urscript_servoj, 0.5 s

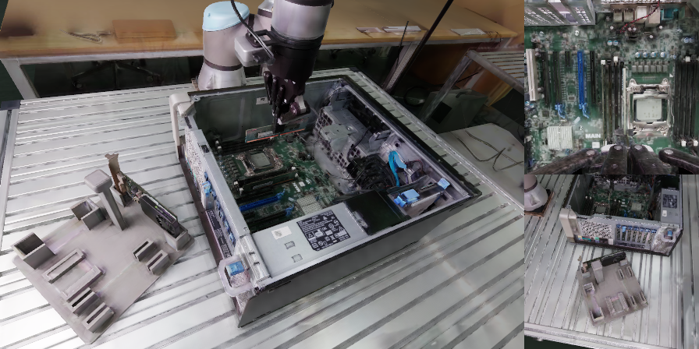R joints 63 -104 125 -110 -87 -116, 390 -32 184, 0 4 -100, -100 0 0, 2. Camera 721 -273 495, -55 38 -74, 42 90 15
servoj([1.1045, -1.8122, 2.1781, -1.9252, -1.5253, -2.0280])
rq_move(250)

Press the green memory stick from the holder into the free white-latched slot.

servoj([1.1056, -1.6062, 2.3577, -2.3094, -1.5260, -2.0284])
rq_move(255)
